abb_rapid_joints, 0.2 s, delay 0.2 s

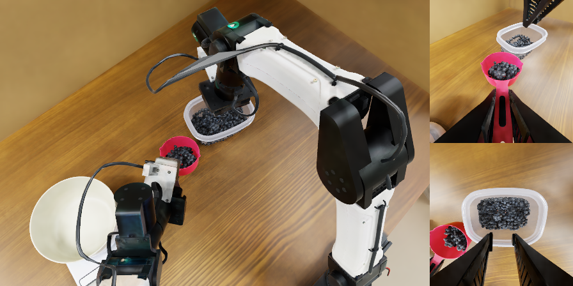R joints -9 116 97 -62 -1 8, 418 -316 114, 15 0 -99, -29 -96 -4, 28. L joints -42 117 63 18 10 7, 374 -128 84, 48 -67 -56, -81 -58 0, 19. Camera 145 -44 745, 32 -29 -90, -68 -74 0
T_ROB_R: MoveAbsJ [-9.4,115.8,96.6,-62.5,-1.1,7.7], vmax, fine, tool0;
T_ROB_R: g_MoveTo 27.5;
T_ROB_L: MoveAbsJ [-41.8,116.7,63.4,17.9,10.2,7.1], vmax, fine, tool0;
T_ROB_L: g_MoveTo 18.6;

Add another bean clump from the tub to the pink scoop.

T_ROB_R: MoveAbsJ [-10.0,115.6,96.6,-62.0,0.1,6.3], vmax, fine, tool0;
T_ROB_R: g_MoveTo 28.0;
T_ROB_L: g_MoveTo 0.0;
